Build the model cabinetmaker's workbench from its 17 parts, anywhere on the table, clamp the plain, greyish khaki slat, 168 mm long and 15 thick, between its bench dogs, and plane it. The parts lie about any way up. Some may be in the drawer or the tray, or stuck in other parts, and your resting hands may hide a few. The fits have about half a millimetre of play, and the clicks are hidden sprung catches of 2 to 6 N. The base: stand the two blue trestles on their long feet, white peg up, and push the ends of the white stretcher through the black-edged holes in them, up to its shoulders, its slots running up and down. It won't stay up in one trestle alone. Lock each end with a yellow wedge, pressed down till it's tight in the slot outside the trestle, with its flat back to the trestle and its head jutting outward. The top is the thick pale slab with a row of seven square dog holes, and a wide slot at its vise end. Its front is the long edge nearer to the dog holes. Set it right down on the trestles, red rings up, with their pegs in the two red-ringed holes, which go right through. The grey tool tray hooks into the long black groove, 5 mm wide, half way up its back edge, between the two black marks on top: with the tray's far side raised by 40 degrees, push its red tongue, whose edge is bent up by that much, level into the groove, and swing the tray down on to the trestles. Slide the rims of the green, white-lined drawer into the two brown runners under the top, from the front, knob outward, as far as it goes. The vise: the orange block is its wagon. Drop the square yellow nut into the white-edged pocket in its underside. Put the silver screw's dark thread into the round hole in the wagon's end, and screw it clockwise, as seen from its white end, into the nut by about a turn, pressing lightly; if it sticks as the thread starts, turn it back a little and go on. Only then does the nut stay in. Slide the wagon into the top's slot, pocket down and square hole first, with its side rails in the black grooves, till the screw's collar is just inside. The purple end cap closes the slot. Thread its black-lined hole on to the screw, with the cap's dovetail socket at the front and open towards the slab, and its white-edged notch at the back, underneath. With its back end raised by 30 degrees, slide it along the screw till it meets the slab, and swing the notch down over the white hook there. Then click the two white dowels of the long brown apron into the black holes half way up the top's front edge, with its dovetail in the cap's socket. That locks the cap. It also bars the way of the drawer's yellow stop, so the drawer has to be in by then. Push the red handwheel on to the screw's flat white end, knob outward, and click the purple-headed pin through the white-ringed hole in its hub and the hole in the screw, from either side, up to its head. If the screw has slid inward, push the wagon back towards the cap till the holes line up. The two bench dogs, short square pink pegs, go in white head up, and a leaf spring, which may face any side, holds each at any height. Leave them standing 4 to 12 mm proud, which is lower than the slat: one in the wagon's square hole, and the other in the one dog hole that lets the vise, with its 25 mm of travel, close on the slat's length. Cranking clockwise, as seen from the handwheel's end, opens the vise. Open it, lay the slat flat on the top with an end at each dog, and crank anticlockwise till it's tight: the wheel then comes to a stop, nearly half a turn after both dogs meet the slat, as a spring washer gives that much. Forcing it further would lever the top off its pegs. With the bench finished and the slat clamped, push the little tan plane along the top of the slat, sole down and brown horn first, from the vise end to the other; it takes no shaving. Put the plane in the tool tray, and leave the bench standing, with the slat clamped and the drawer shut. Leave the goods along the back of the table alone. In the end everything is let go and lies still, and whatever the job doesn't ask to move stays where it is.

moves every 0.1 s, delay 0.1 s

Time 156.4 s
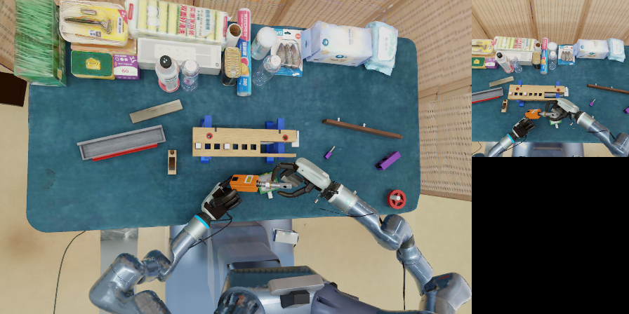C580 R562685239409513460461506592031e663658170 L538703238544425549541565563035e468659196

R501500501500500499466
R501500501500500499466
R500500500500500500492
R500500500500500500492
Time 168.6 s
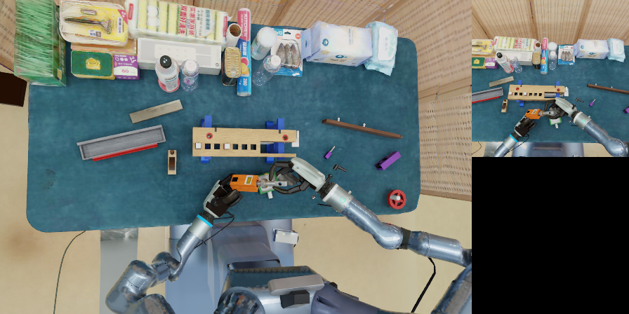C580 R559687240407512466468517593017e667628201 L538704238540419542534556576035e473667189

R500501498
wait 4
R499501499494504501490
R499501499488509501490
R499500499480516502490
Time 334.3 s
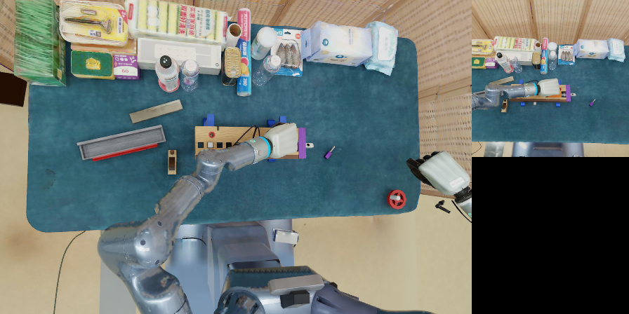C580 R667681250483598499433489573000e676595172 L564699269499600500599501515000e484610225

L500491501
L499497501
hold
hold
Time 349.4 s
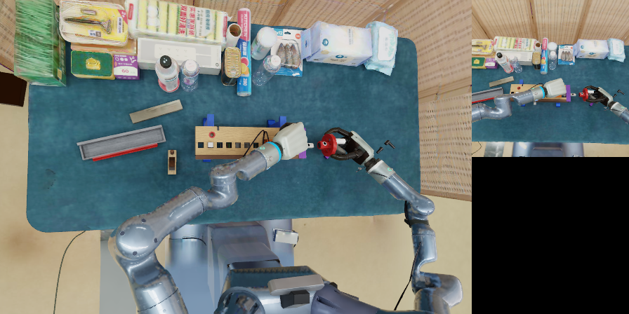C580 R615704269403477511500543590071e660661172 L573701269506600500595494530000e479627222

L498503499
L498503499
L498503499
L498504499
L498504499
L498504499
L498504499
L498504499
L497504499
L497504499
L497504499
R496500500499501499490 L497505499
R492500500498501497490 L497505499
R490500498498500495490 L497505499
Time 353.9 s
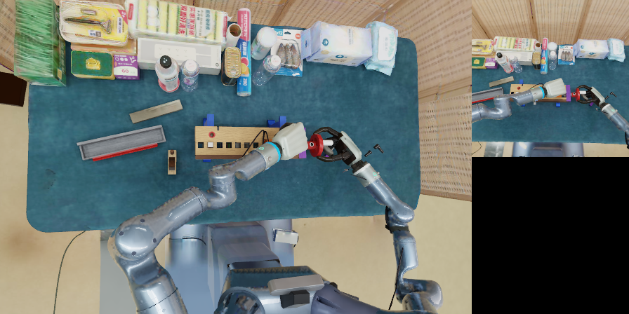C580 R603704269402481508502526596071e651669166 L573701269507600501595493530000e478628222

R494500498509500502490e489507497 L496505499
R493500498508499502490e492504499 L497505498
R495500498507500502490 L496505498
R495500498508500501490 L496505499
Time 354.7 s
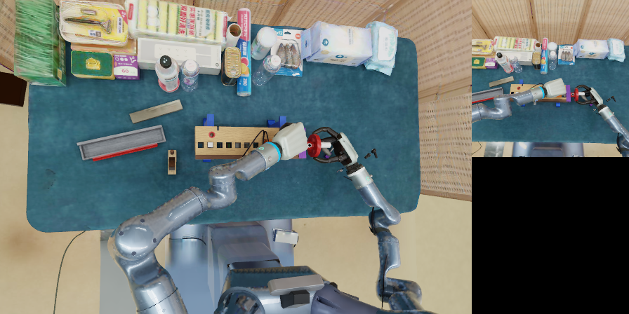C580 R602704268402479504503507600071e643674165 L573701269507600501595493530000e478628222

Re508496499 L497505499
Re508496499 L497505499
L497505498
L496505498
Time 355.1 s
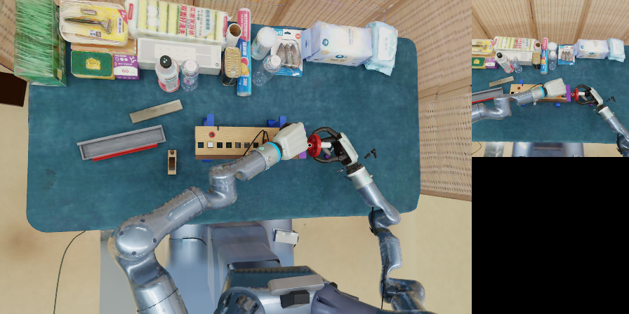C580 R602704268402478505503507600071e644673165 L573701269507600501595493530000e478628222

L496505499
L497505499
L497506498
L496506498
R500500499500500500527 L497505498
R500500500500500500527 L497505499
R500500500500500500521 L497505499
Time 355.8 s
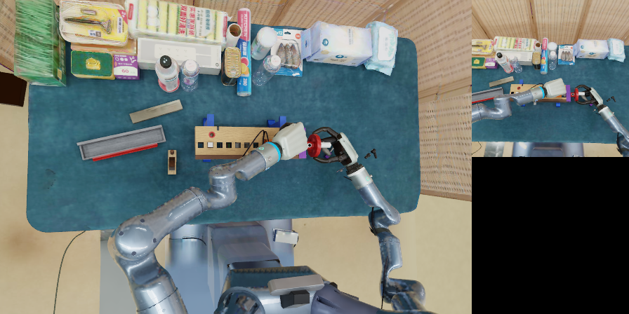C580 R602704268402478504503507600082e644673165 L573701269507600501595493530000e478628222

R501500500500500500506 L496505498
Re507496499 L496505498
Re507496499 L496505499
R502500501 L497505499
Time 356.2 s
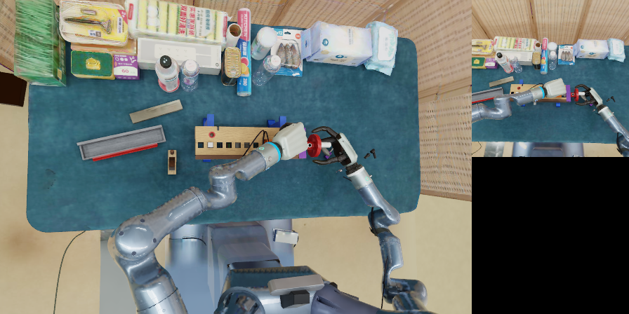C580 R602704268402479504503507600085e645672165 L573701269507600501595493530000e478628222

L497505499
L496506498
L496506498
L496506499
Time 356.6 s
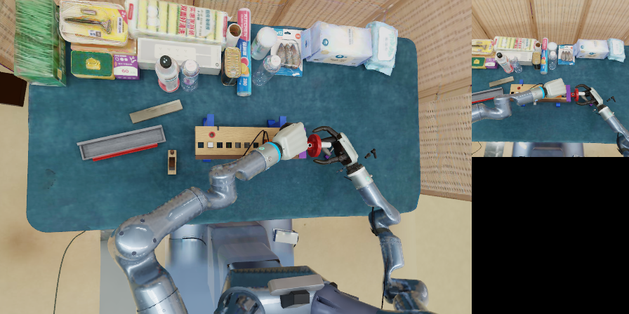C580 R602704268402478504503507600085e646672165 L573701269507600501595493530000e478628222

L496505499
L497505498
L496505499
L496505499
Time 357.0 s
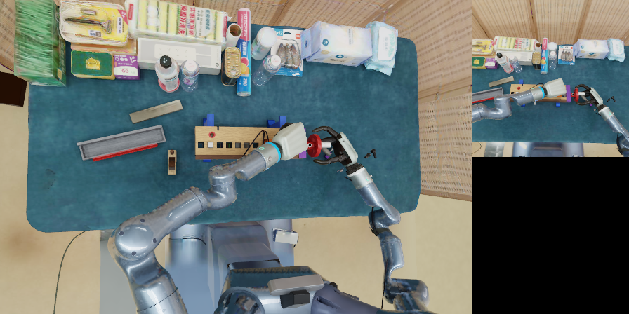C580 R602704268402478504503507600085e647672166 L573701269507600501595493530000e478628222

R509495500 L496505499
R518491500 L496506499
R523488500 L496506499
R522488499 L496505499
R528500510499507497500 L496505499
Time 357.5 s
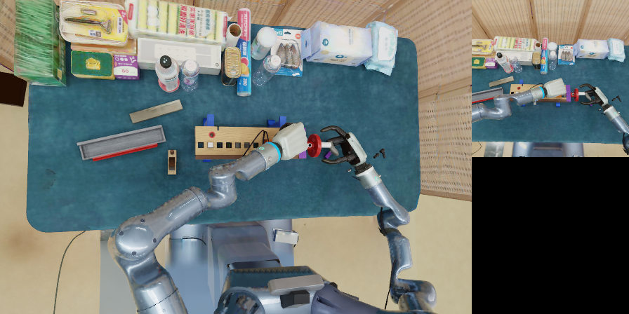C580 R610700268402479504503507600085e650670166 L573701269507600501595493530000e478628222

R534513521497514495500 L496506498
R539518523496517494500 L496506499
R539518521496517495500e503498500 L496505499
R541517518496517495500e503498500 L496505499
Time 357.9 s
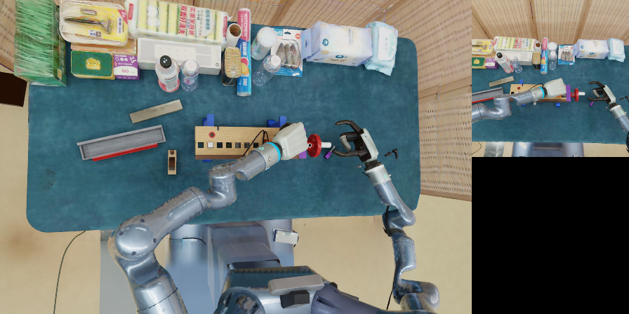C580 R625706277404488526525510596085e651669165 L573701269507600501595493530000e478628222

R543516516495517495500 L496506499
R526509509497510497500 L496506499
R508502502 L496506499
L496506499
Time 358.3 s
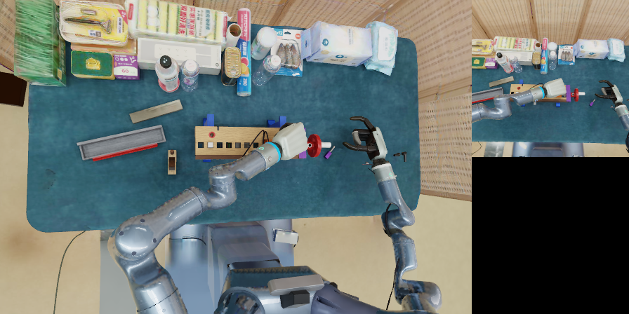C580 R636711281409493541540513591085e652668165 L573701269507600501595493530000e478628222

L496506499
L496506499
L496506499
L496506499
L496506499
Re500500501 L496506499
R499499500e500500500 L496506499
R499498500500500502500e500500500 L496505499
R499498500500501504500e500500500 L496505499
R500497500499501505500e500500499 L496506499
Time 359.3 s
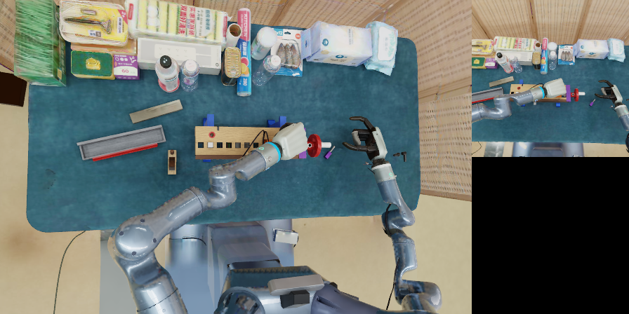C580 R635710281409491541539514591085e652668165 L573701269507600501595493530000e478628222

R499496500499501506500e500500499 L496506499
R499495500500502506500e500500498 L496506499
R499493500499503508500e501500497 L496506499
R499493500499503509500e501500497 L496505499
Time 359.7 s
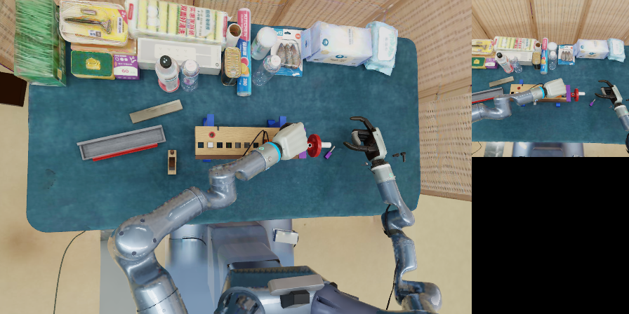C580 R634708281411483543540519590085e652668165 L573701269507600501595493530000e478628222

R499493500499502509500e500500498 L496505499
R499492500498503512500e500500498 L496505499
R499492500499503511500e500500497 L496506499
R499492500499503511500e500500497 L496506499
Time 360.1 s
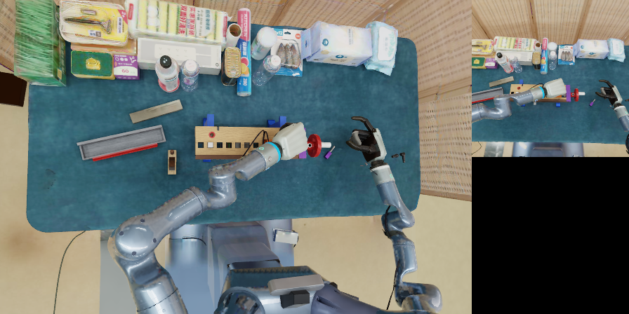C580 R634705281417470547540528588085e652668164 L573701269507600501595493530000e478628222

R500491500498504514500e500500497 L496505499
R500491500498504514500e501499496 L496505499
R501491500498504514500e501499496 L496505499
R502490500497504515500e500500496 L496505499
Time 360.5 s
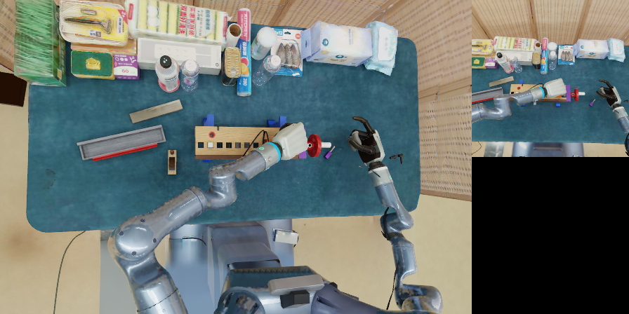C580 R634701281428455553538538584085e652668162 L573701269507600501595493530000e478628222

R502491500497504515500e500500496 L496505499
R502491500498504515500e500500496 L496506499
R503491500497505517500e500500496 L496506499
R504491499497505518500e500499495 L496505499
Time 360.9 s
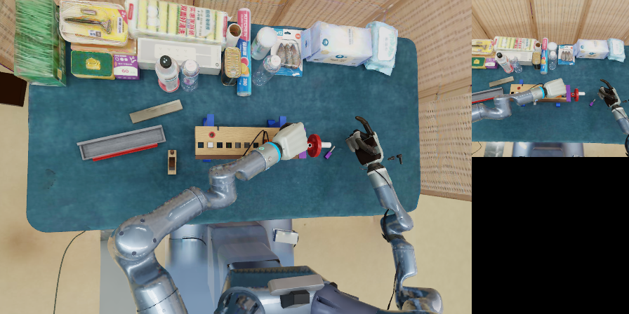C580 R635696281448440560531553579085e652668160 L573701269507600501595493530000e478628222

R503493499497505517500e500499495 L496505499
R505493500497506519500e500499495 L496505499
R505493499497505518500e500499495 L496505499
R507494499496505520500e500499495 L496506499
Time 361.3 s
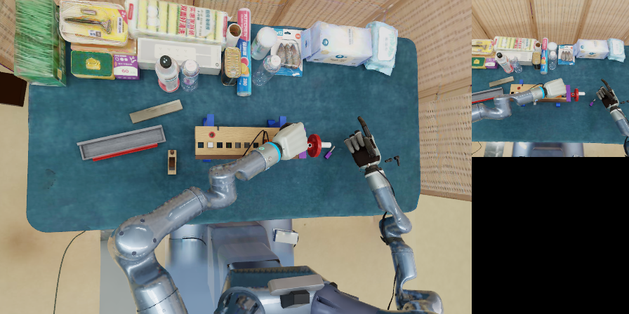C580 R636693281468432566522563575085e652668159 L573701269507600501595493530000e478627222

R506495499496505519500e500499495 L496506499
R504496498496505519500e500499494 L496505499
R505497498496506519500e500499494 L496505499
R507499498496506520500e500499494 L496505499
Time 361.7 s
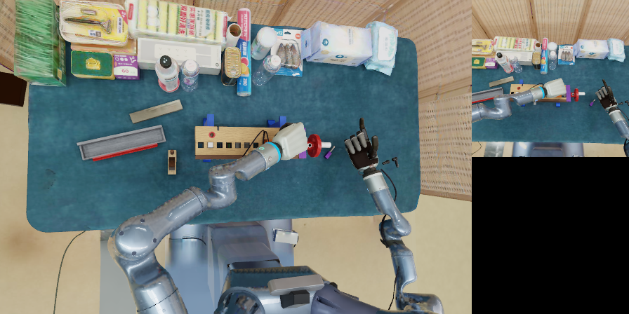C580 R639691281498432573505573568085e652668156 L573701269507600501595493530000e478627222

R507499497496506520500e499499495 L496505499
R507500497496506521500e499499494 L497505499
R505501497496506520500e500499495 L497505499
R507503496495506522500e500499495 L496505499
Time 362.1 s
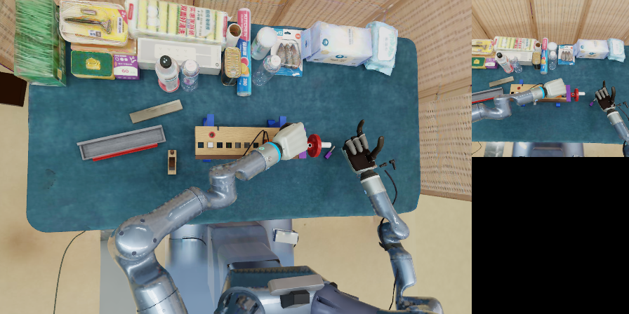C580 R642691280523439576489576564085e652667154 L573701269507600501595493530000e478627222

R506504496495506521500e499499494 L496505499
R504505495495506520500e499499495 L496505499
R502505495495505520500e499499495 L497505499
R503506495495505520500e500499495 L497505499
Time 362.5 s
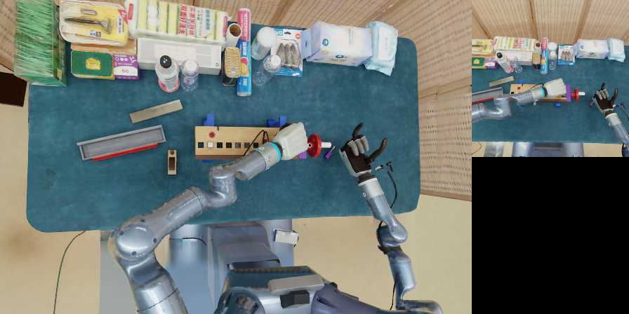C580 R644694278547458577469574559085e652667152 L573701269507600501595493530000e478627222

R502507494495506520500e500499495 L496505499
R501508494495506521500e499499495 L496505499
R500508494495505520500e499499495 L497505499
R500509493495506520500e499499495 L497505499
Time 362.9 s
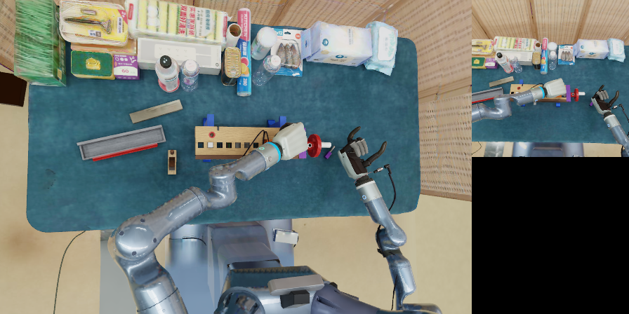C580 R646698275566486574450565557086e652667150 L573701269507600501595493530000e478627222

R497509493495505519500e499499495 L496505499
R497509493495505519500e499499495 L496505499
R496509492495505519500e499499495 L497505499
R494510492495505519500e499499495 L497505499
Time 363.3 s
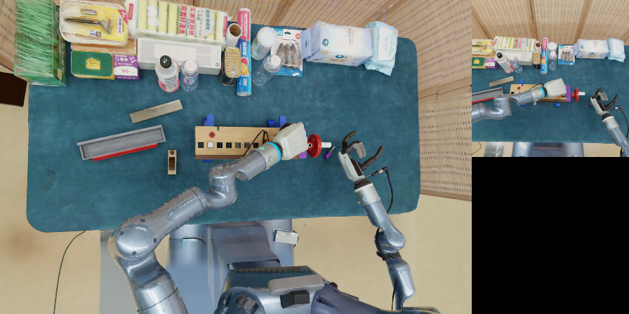C580 R644702272571513569436552556086e651666148 L573701269507600501595493530000e478627222

R494509492495505518500e500499495 L496505499
R494508492494505518500e500499495 L496505499
R494507492495505517500e499499496 L497505499
R493506493496504515500e499499496 L497505499
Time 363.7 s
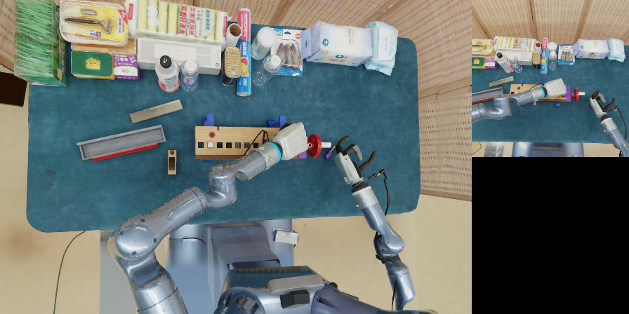C580 R641706268569538562428539557086e651666146 L573701269507600501595493530000e478627222

R491508492495505517500e499499496 L497505499
R491507492495505516500e499499496 L497505499
R491506493496504515500e499499496 L497505499
R492505493496504514500e500499497 L497505499
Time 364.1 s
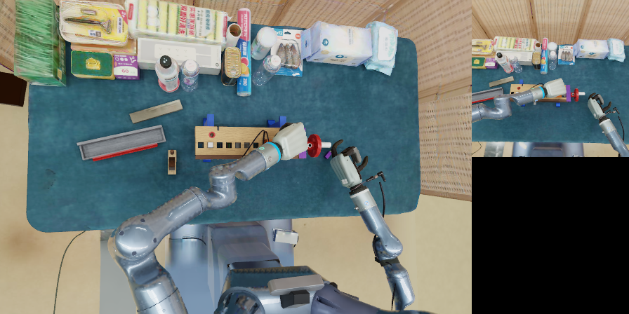C580 R638709265561558553424525560086e650666144 L573701269507600501595493530000e478627222

R491505493496504514500e500499497 L497505499
R491503494497503512500e499499497 L497505499
R491504493496503513500e499499497 L497505499
R491503494496503512500e499499497 L496505499
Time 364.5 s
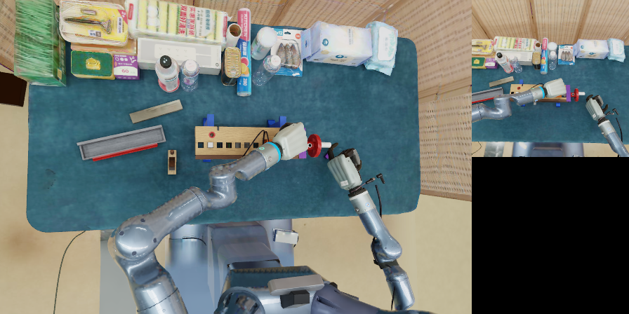C580 R634711262551572547423514563086e650665143 L573701269507600501595493530000e478627222

R491502495497502510500e499499498 L497505499
R493502495498502508500e500499498 L497505499
R493502495497502509500e500499498 L497505499
R494501496497502508500e499500498 L497505499
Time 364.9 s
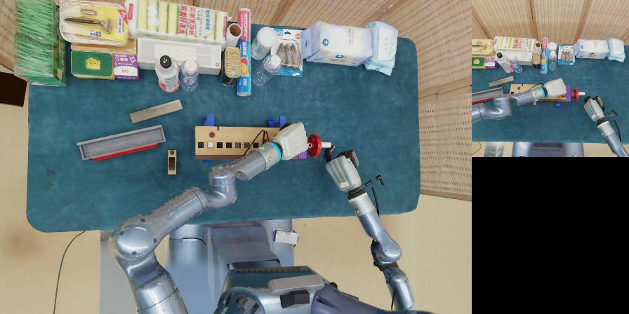C580 R630713260539583540424504565086e650665142 L574701269507600501595493530000e478627222

R496500498499502505500e499500499 L497505499
R496500498499502504500e500500499 L497505499
R495501498498502505500e500500499 L497505499
R498499499e500500499 L496505499
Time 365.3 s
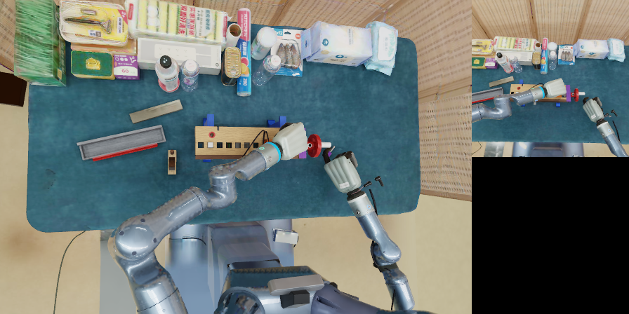C580 R628713259534586537426500567086e650665141 L574701269507600501595493530000e478627222

R500499500500500501500e500500499 L496505499
Re500500500 L497505499
L497505499
L497504499
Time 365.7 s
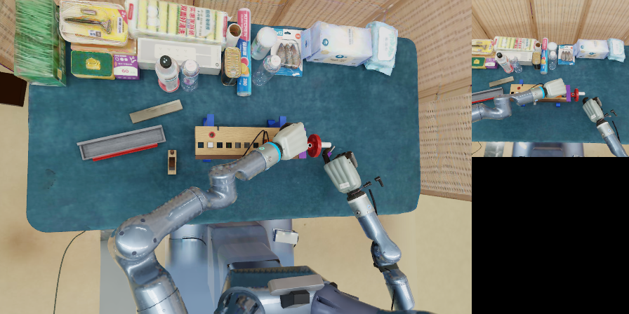C580 R627713258533587537425500567086e649665141 L574701269507600501595493530000e479627222

L497504499
L497505499
L496505499
L496505499
L497505499
L497505499
R500510500 L497504499
R500519500 L497504499
R498530499 L496505499
R497535500 L496505499
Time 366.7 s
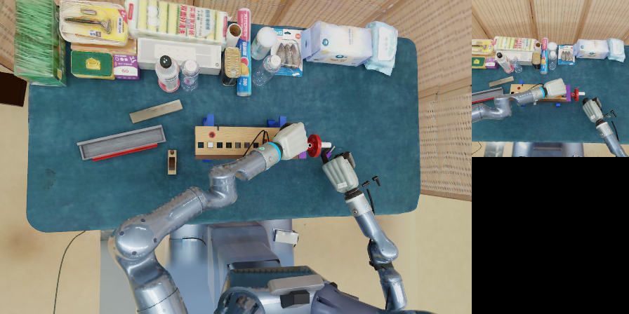C580 R629718259535586538425501566086e644668141 L574701269507600501595493530000e479627222

R498531502499501503500e483511510 L497504499
R499524504e496506512 L497504499
R500512503 L496505499
R499504501 L496505499
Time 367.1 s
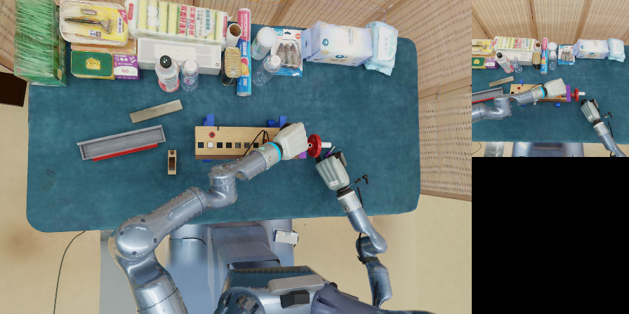C580 R629730259534587536426501567086e637673144 L574701269507600501595493530000e479627222

R498499501 L497505499
L497505499
L496505499
L496505499
L497505499
L497505499
L496505499
R500502500501501500460 L496505499
R500503501501502500460 L497504499
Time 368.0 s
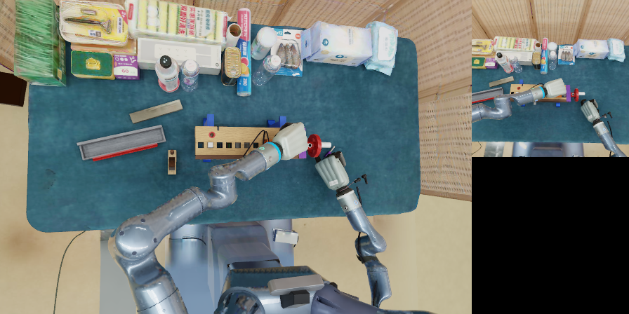C580 R629730260534587537426500567078e636673145 L574701269507600501595493530000e479627222

R501509502500501501463 L497504499
R503514503499500500481 L496505499
R504517503499501500495 L496505499
R503517503 L496505499
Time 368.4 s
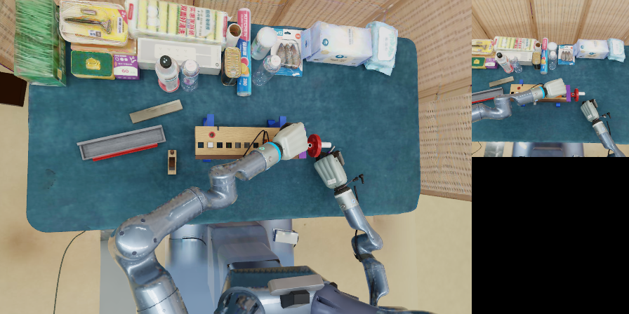C580 R630734261534586537426500568027e636674147 L574701269507600501595493530000e479627222

R501512502 L496505499
R499507501 L497505499
R500502501 L497505499
L496504499
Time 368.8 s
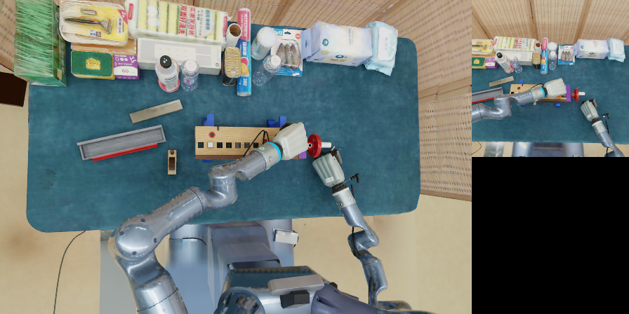C580 R630738261534587536427500568027e637674150 L574701269507600501595493530000e479627222

L496504499
L496505499
L497505499
L496505499
L496505499
L496505499
R500501500500499500474 L496505499
R500501500500499500474 L496505499
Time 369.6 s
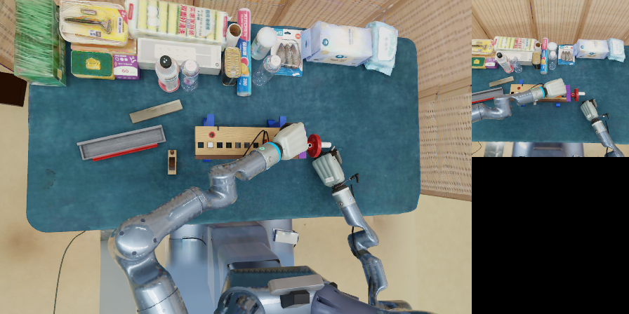C580 R630738261534587537427500568013e637674150 L574701269507600501595493530000e479627222

R501500500500500500493 L496505499
R501500500500501500493 L496506499
R501500500500500500492 L496506499
L496506499
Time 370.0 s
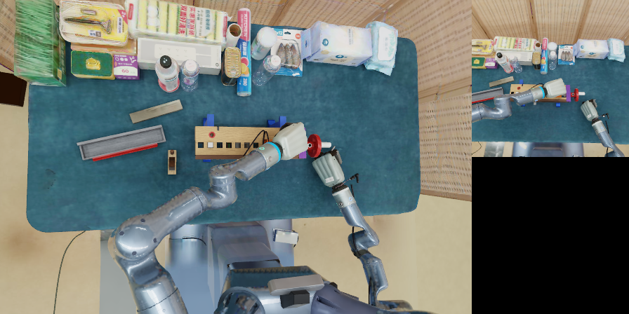C580 R630738261534587537427500568013e637674150 L574701269507600501595493530000e479627222

L496506499
L496505499
L496505499
L496506499
L496506499
L496505499
L496505499
R500489500 L496506499
R500478500 L496505499
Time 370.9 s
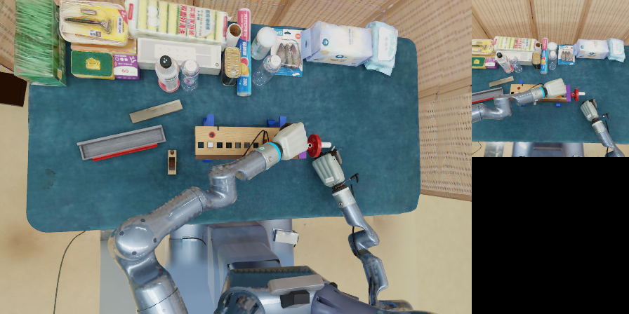C580 R630737261533587537426500568013e639673150 L574701269507600501595493530000e479627222

R507462501497501504492 L496505499
R513452501494503508492 L496505499
R521444503492503510492 L496505499
R523443502489503514492e572431521 L496505499
